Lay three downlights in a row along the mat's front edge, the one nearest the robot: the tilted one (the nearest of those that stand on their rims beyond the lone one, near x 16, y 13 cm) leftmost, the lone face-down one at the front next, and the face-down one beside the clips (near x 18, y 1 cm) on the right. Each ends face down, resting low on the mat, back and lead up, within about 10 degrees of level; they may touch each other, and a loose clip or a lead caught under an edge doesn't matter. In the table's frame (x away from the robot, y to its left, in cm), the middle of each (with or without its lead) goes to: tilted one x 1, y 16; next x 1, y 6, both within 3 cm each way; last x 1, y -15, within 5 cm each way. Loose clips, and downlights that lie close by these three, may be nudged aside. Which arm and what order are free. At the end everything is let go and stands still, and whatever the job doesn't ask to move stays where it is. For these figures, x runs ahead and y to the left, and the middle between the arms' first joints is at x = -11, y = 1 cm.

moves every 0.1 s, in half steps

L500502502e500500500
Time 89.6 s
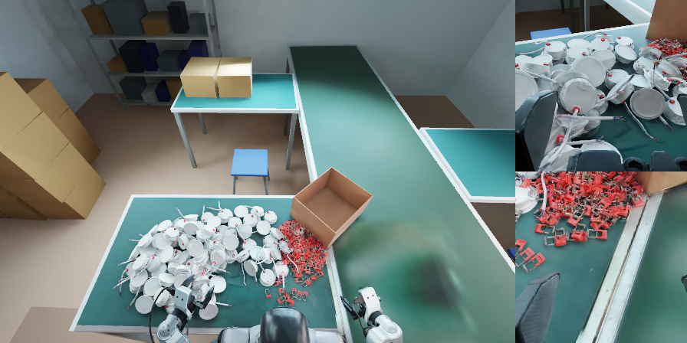C550 R580733299472561574594502534080e580730238 L447714305541526587591496458081e442733247

L503506508498502502500e500500500
L505514514494504506500e498498502
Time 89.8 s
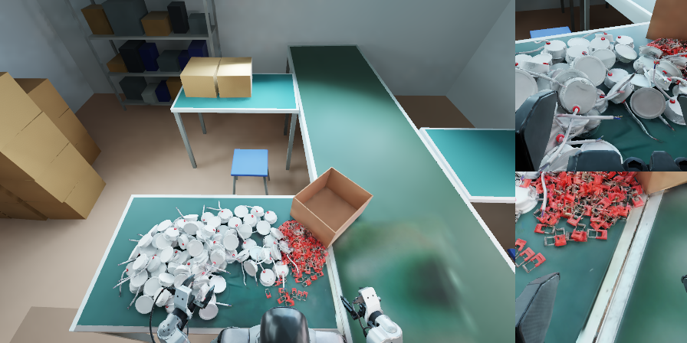C550 R580733299472561574594502534080e580730238 L447715306542527587591496458081e442733247

L511522521493506509500e498498502
L516530529491506513500e498498502
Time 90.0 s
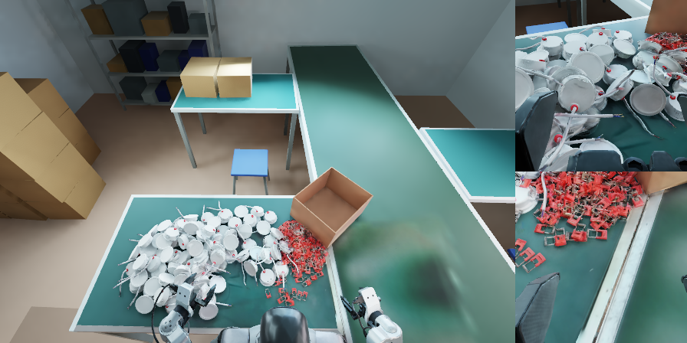C550 R580733299472561574594502534080e580730238 L447717308542530586590496457081e442733248

L522536535491508515500e498498502
L533540538491514515500e498498502
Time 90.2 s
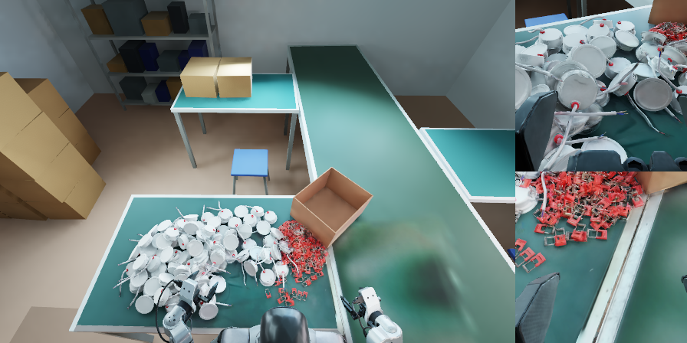C550 R580733299472561574594502534080e580730238 L449721311542534584590498455081e442733248

L539544541493516515500e498498502
L547548541493516515500e498498504
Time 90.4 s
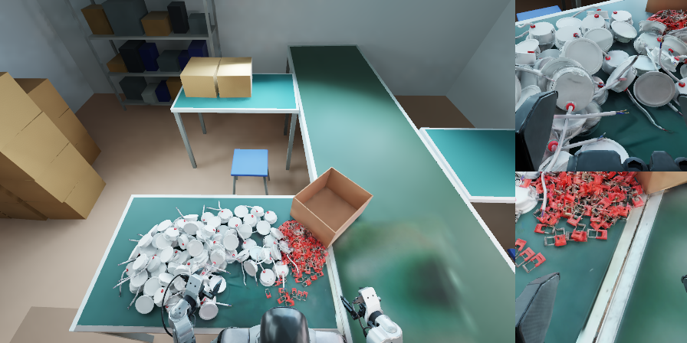C550 R580733299472561574594502534080e580730238 L452725315544539581588501452081e442733248

L553550541495516512500e498500504
L565552536497518508500e498500504
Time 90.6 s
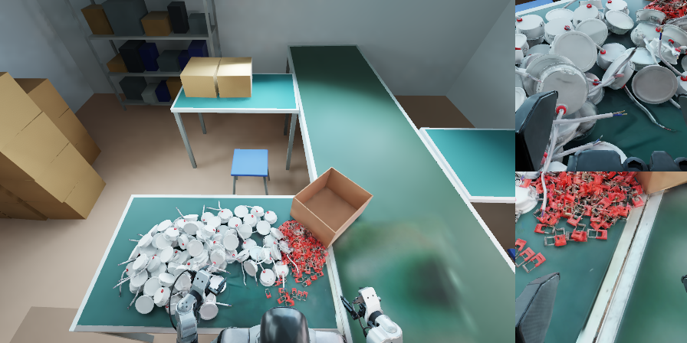C550 R580733299472561574594502534080e580730238 L456730318546542578586502448081e442733248

L572552531498518506500e500500502
L578550525500518502500e500500502
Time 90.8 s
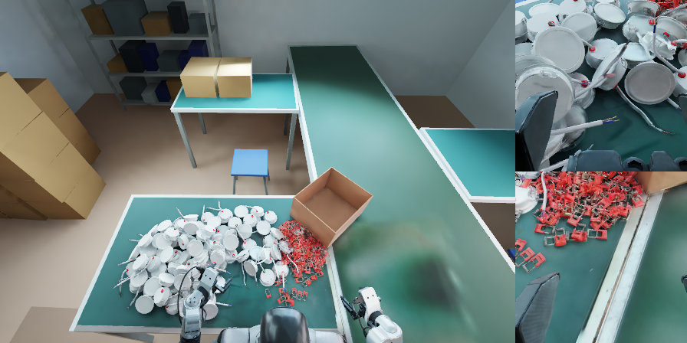C550 R580733299472561574594502534080e580730238 L462736321549544575583503445081e442733248

L583546518500516498500e500500502
L587544510499514492500e500500502
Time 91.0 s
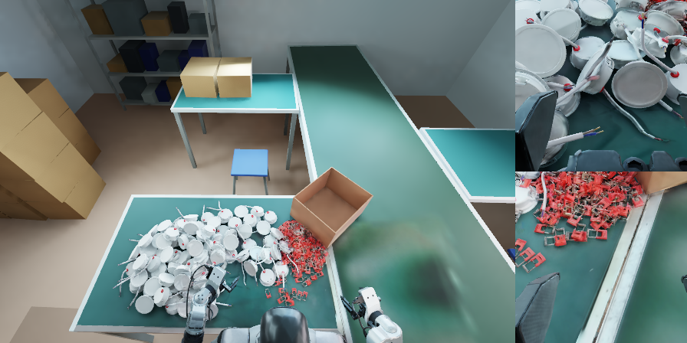C550 R580733299472561574594502534080e580730238 L469741322552545573581502441081e442733248

L586540502499512490500e502502502
L584536494499510486500e502502500
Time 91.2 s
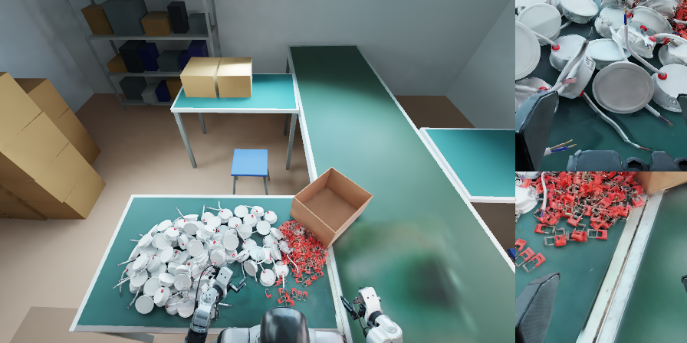C550 R580733299472561574594502534080e580730238 L476745322555544571580498439081e442734248

L579530489497508486500e502502500
L575526485495504484500e502500500
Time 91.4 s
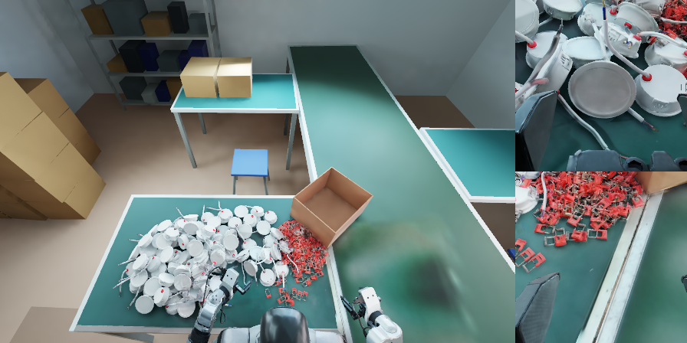C550 R580733299472561574594502534080e580730238 L482749321558543569579494438081e443734248

L569522481495502484500e502502500
L561516480495502484500e502500498
